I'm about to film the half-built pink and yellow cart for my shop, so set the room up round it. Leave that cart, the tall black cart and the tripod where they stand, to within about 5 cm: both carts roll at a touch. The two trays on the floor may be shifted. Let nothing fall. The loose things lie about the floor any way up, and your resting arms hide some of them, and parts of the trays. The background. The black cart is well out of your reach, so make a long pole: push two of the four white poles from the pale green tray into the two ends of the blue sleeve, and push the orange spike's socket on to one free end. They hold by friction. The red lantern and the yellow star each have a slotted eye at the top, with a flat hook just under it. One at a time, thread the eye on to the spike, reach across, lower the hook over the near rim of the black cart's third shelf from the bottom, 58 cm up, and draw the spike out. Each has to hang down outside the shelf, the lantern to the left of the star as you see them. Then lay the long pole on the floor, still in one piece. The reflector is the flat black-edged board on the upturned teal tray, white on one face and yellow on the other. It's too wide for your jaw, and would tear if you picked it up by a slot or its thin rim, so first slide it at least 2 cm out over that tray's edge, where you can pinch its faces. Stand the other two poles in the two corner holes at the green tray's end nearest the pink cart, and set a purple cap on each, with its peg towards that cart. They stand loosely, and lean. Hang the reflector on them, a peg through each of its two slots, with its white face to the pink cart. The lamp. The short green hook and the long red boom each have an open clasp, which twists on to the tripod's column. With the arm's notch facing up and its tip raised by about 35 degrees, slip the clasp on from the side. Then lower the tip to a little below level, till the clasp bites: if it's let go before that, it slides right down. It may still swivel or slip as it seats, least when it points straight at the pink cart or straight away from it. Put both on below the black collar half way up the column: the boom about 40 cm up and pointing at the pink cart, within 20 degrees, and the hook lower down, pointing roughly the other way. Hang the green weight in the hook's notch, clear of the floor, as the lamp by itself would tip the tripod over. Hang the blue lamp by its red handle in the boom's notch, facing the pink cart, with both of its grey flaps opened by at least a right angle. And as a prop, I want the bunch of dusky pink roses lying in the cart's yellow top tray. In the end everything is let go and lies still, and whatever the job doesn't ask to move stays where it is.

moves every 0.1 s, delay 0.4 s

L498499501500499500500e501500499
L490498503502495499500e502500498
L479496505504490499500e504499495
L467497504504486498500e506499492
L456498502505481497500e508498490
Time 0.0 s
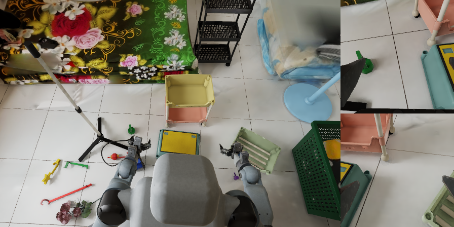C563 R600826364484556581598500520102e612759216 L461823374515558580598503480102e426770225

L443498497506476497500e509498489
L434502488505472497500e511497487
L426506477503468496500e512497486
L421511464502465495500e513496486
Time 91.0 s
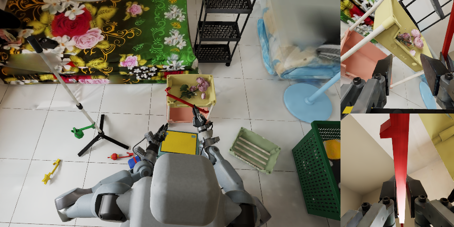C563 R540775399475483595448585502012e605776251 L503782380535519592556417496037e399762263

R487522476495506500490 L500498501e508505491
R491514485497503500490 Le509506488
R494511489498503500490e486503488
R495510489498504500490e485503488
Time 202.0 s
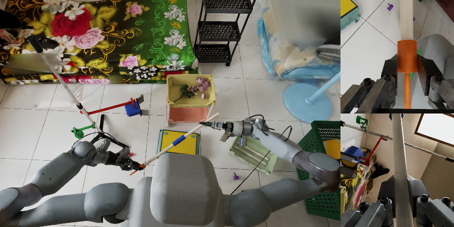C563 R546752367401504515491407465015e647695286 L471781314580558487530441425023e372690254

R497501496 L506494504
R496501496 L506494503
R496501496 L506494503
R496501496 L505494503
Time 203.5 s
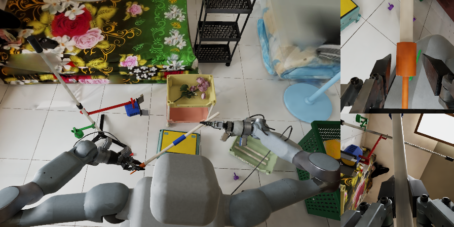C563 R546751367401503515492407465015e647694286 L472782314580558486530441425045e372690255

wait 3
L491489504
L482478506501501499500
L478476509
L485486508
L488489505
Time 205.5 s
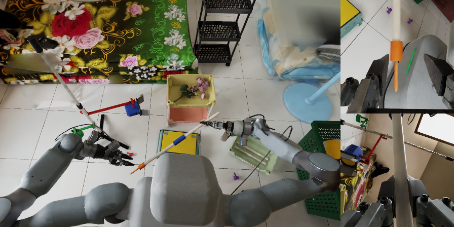C563 R546751367401503515492407465015e647695286 L460766317581557486528442424046e374685247

hold
L496508503501500501500e499502503
L488530511501501507500e496507515
L477561521502502514500e493515532
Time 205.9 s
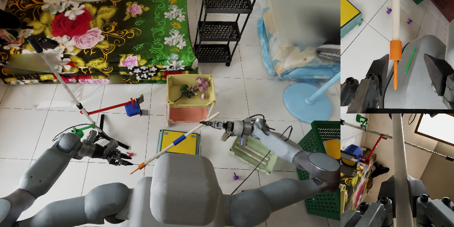C563 R546751367401503515492407465015e647695286 L459765317581557486528442424046e374686248

L466587528503503520500e492524546
L457606532504505524500e494532555
L453617535505508526500e499539562
L453621536507511528500e505545565
L456616536509513528500e512548562
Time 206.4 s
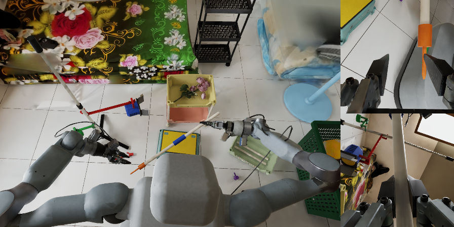C563 R546751367401503515492407465015e647695286 L450787325568572487536452420046e373692258

L464605534510515525500e518549556
L473591532510516521500e522547548
L483573527509515517500e523541538
L490554521507512513500e520532527
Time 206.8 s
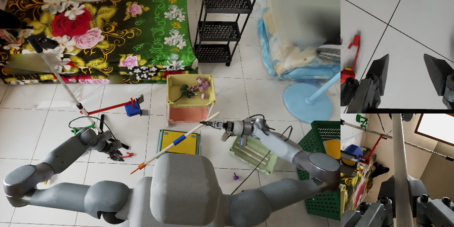C563 R546751367401503515492407465015e647695286 L431833342533594490536478409046e374707281

L495532511504508508500e513519516
L497514503502503503500e505507506
L497504499
L498502498
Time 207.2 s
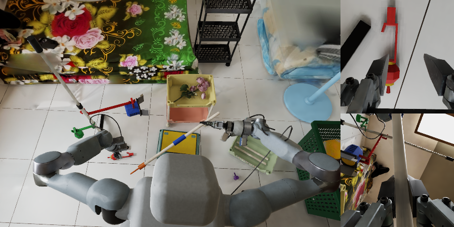C563 R546751367401503515492407465015e647695286 L424862355507600500519499402046e381722297

L499501498
L499501498
L499501498
L499501498
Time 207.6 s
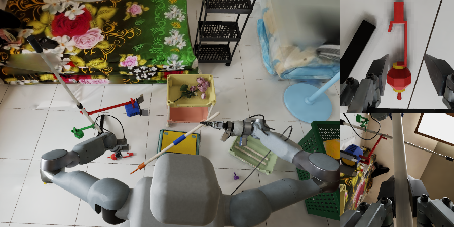C563 R546751367401503515492407465015e647695286 L424865356504600502516501401046e383726299

L499501498
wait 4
L500514500499500500484
L500525500499500500484
L500529499499500500489
L499523498
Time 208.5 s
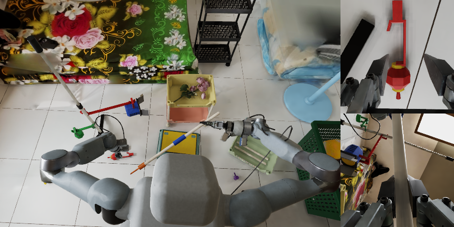C563 R546751367401503515492407465015e647695286 L423865356504600502516501401046e384727300

L498514499
L500512499
L501511500
L502511499
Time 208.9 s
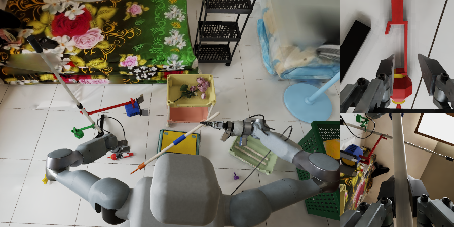C563 R546751367401503515492407465015e647695286 L423874356505600501516500401031e387731302

L501509500
L500509500
L501509499
L501509499
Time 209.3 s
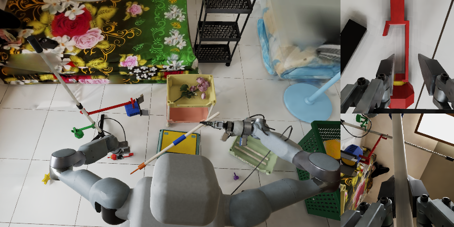C563 R546751367401503515492407465015e647695286 L424879356504600501516500401031e389734303

L501507499
L501504500500500500470
L500501499500500500470
L501500499500500500480
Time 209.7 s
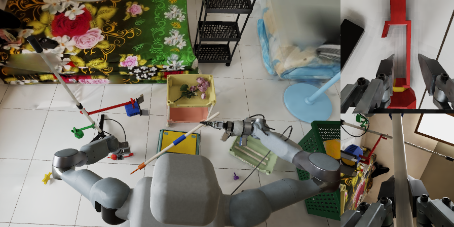C563 R546751367401503515492407465015e647695286 L424882356504600501516500401031e390736304

hold
L502500499
L502501499
L502501499
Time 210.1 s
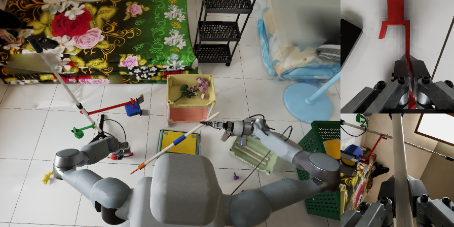C563 R546751367401503515492407465015e647695285 L423882356504600501516500401004e390736304

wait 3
R509502494498505502490 L501485499
R518505488495511504490 L501470500
R518506485494511505490 L502467503
R516505484494510505490 L508467505503500497497
R518504484495511505490 L512464506505498495497
R518505485495511505490 L510467506505498495497
R517505485495511505490 L516469508507497492497
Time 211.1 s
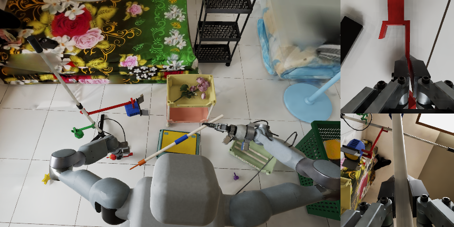C563 R553753364404501526491405471015e649696276 L423875355504600501517500401004e387731302

R518504484494512505490 L521468509509495490497
R516505485494510505490 L517472507508496491497
R516504485495510505490 L519471507508497491497
R519504485495512505490 L520469508509495490497
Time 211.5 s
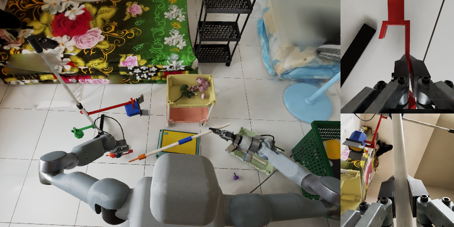C563 R561755359409497541493403478015e651698261 L427863357511599508520506402004e381724296

R518505486495511505490 L517472507508496491497
R516504486495510505490 L518473506507496491497
R519505485494512505490 L520469508509495490497
R518505486495511505490 L517472507508496491497
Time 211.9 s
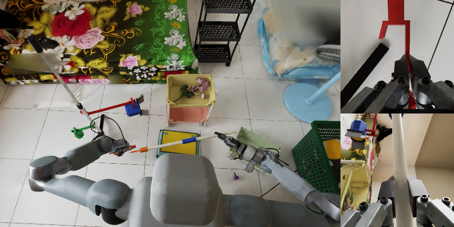C563 R569758353417495556496401487015e651700246 L434851361523595521529514405004e377718289

R517504485495511505490 L518472505508496491497
R519504485495512505490 L519469508509495490497
R517505486495511504490e491493476 L517473506508496491497
R516505486495510505490e491492479 L517473506508496491497
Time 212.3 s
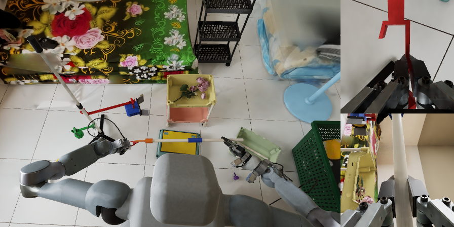C563 R578761348428495569501400494015e648700232 L441841363533588533537520409004e375713283

R519505485494511506490 L519469507509495490497
R518504487495511505490 L517472505507496491497
R517505486495511504490 L517473505507496491497
R519505485495512505490 L518470507509495490497
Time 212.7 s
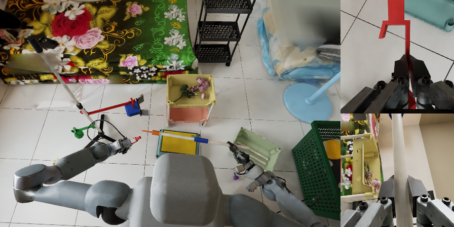C563 R585763342440496580507400500015e643698221 L447830366541579546546525415004e373709279

R517505486495510505490 L517473505508496491497
R507502492497505503490 L517474503507496491497
R500500498 L518471505508495490497
R498499500 L517475504507496491497
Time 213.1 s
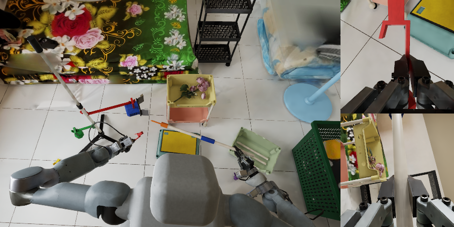C563 R594765336454499589514401506015e639696213 L454818369547566558556529422004e373706277

L518475503507496491497
R499499501 L519471505509496490497
R499499501 L519474503508497491497
R499499501 L518474504507496491497
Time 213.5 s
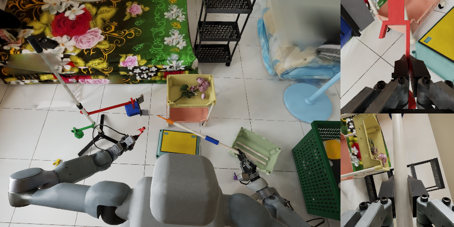C563 R597766334458500591517402508015e637694209 L460807372551553568565529429004e373706276

R499499500 L520470505508495490497
L519473504508497491497
L519474504508497491497
L518471506509495490497
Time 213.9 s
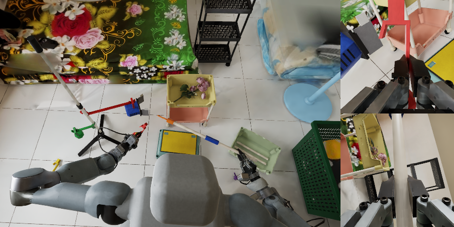C563 R597766334459500591517402508015e637694209 L466797374551538577573528438004e373708277

L519474504507496491497
L518474504507496491497
L517471505508496490497
L518473505508497491497
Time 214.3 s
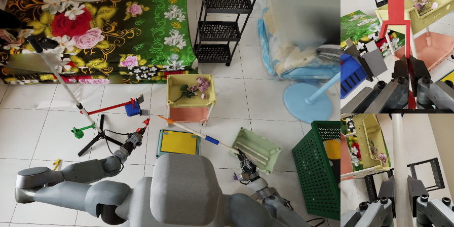C563 R597766334459500591517402508015e637694209 L473785377550520584581525446004e374713280

L510483503505498495497
L508486503504498496497
L508485504504498496497
L510484503504499495497
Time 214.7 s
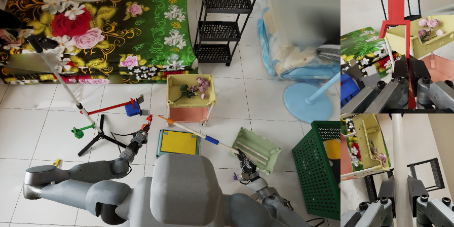C563 R596766334458500591517402508015e637694209 L480775379546505589587519454004e376721284

L507486503504499496497
L506489502503499497497
L505491502503499497497
L504491502503499498497
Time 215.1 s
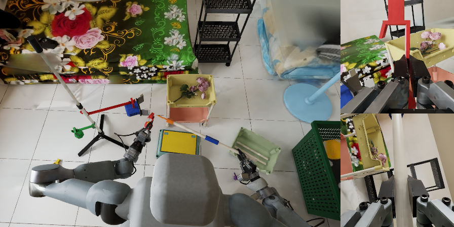C563 R596766334458500591517402508015e637694209 L482771380544499590589517457004e378724286

L504492503503499498497
L504491503503499498497
L503494502
L501496501
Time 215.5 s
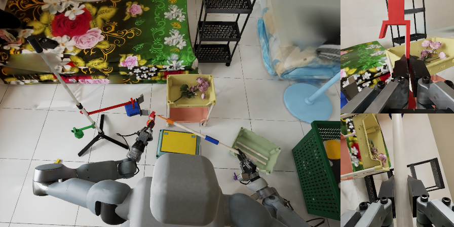C563 R596766334458500591517402508015e637694209 L484767380542494591590515459004e380728287

L500497501
L500497501
L500497501
L500497501
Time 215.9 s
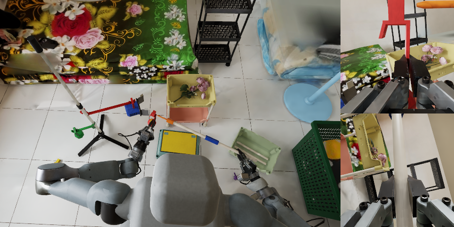C563 R596766334458500591517402508015e637694209 L485766381541492591591514460004e380729288

L500498501
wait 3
L502500500499501499497
L504501499499502498497
L505501498
L505502497
L506502497
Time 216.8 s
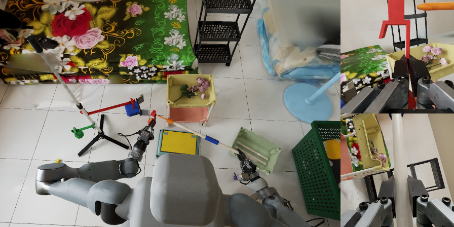C563 R596766334458500591517402508015e637694209 L485765381542492590590514460004e380729288

L506502497
L507502496
L507502495
L507503495
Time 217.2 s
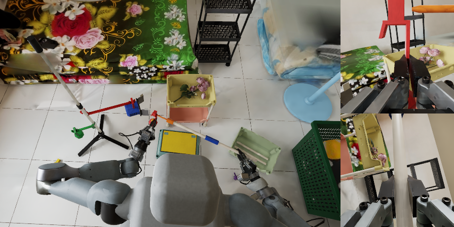C563 R596766334458500591517402508015e637694209 L487765380543491590590513459004e381730288

L507503495
L507503496
L507502495
L508502495
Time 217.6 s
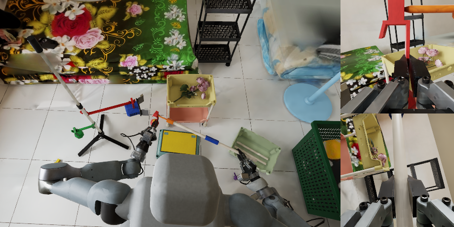C563 R596766334458500591517402508015e637694209 L489765379543491590590513459004e382732289

L507502495
L507503495
L507503495
L507503495
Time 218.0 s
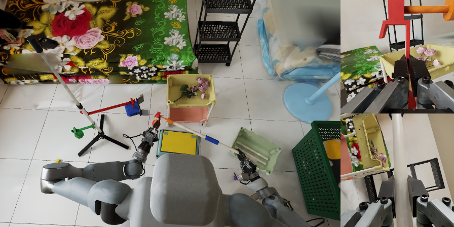C563 R596766334458500591517402508015e637694209 L492766378542491590590513459004e383734290

L507503496
L507504495
L506504496
L506505496
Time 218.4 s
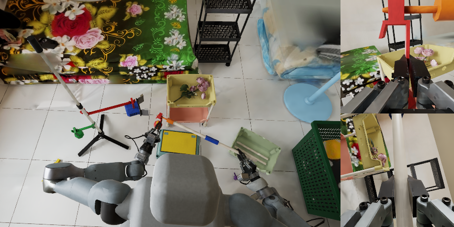C563 R596766334458500591517402508015e637694209 L495766377543491590590513459004e384736290

L506506496
L505506496
L502505497
L501503498
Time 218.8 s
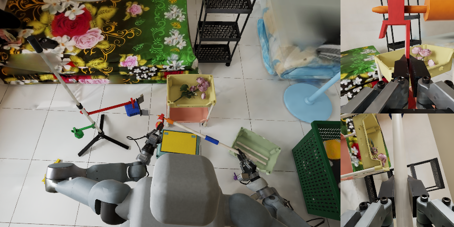C563 R596766334458500591517402508015e637694209 L497767376543491590590512458004e385738291

L501503499
L500503499
L500503499
L500503499
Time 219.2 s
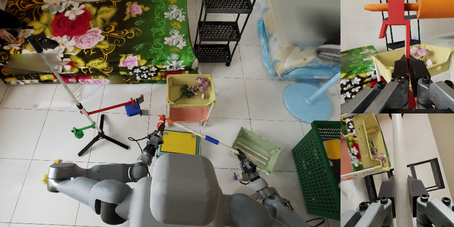C563 R596766334458500591517402508015e637694209 L498767375543491590590512458004e386739291

L500503499
L500503499
L500503499
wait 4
L500500500500500500523
L500500500500500500523
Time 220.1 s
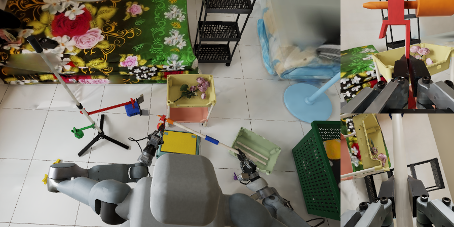C563 R596766334458500591517402508015e637694209 L498768375543491590590512458004e386739291

L500500500500500500519
L500500500500500500505
hold
hold
hold
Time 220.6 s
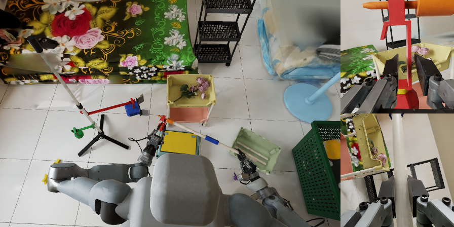C563 R596766334458500591517402508015e637694209 L498768375543491590590512458025e386739291

L494499487
L489499477
L488501474
L494500485
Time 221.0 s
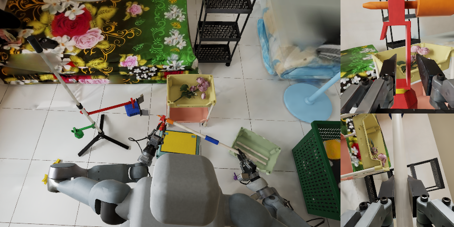C563 R596766334458500591517402508015e637694209 L498768375543491590590512458026e386739290

L495498489
L495495488
L494496487
L496497490
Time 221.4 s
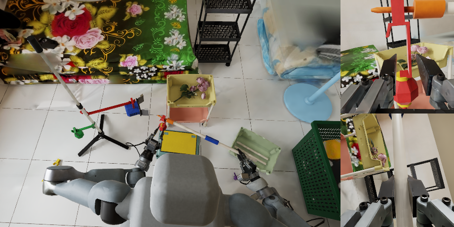C563 R596766334458500591517402508015e637694209 L494769367543492590590513459026e383736287

L496497492
L497497492
L497498493
L497498493
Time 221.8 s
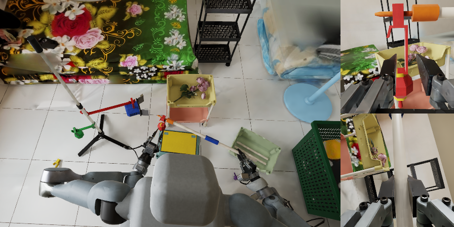C563 R596766334458500591517402508015e637694209 L492767363543491590590513459026e382734285

L497497493
L499498496
L500499498
hold
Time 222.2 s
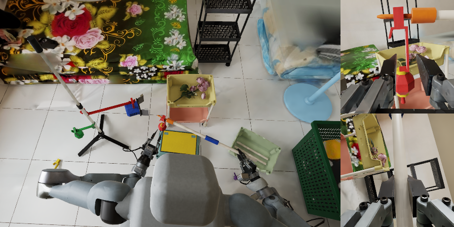C563 R596766334458500591517402508015e637694209 L491766361543491590590513459026e381733284

hold
hold
hold
hold
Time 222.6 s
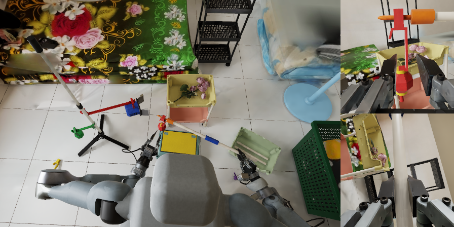C563 R596766334458500591517402508015e637694209 L491766359543491590590512458026e380732283

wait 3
R500498505499501500490
R500497510498502501490
R499494518496504503490
R499494523494505504490
R497490530494506505490
R497489534493507506490
R496490523496504504490
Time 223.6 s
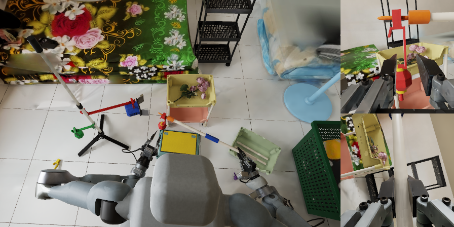C563 R597766338462503592519402511015e637694209 L491766359543491590590512458026e380732283

R495489524497503504490
R499492531493506506490
R496488530495505505490
R495486530496505505490
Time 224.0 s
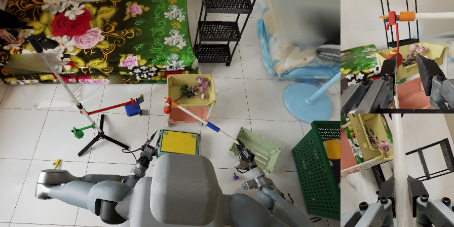C563 R596763349469509595527405518015e639695212 L491766359543491590590512458026e380732283

R498489533494507507490
R497488529496505506490
R496487530496505506490
R499489534494506507490
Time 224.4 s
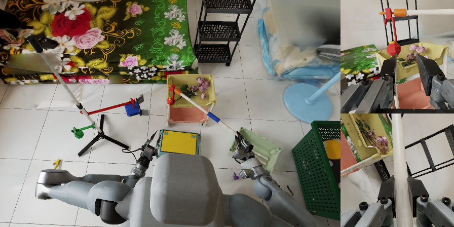C563 R597762359478517596537410525015e642698217 L491766359543491590590512458026e380732283

R496487530496504505490
R497486531497505505490
R498489534495507507490
R498487531497505506490
